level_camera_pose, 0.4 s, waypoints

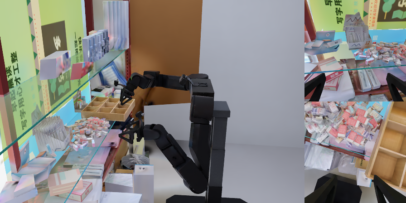R -186 655 1793, -51 85 -9, -18 0 98, 59. L -138 664 1391, -97 9 24, 24 0 97, 99. Base. Camera 806, 0 34 94, 100 0 0
R453664698449585491482500598059 L465666598403509524524500597099 B500500500

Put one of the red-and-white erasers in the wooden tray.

R454664698448585491483500599060 L465666598404510524524499597099 B519504500
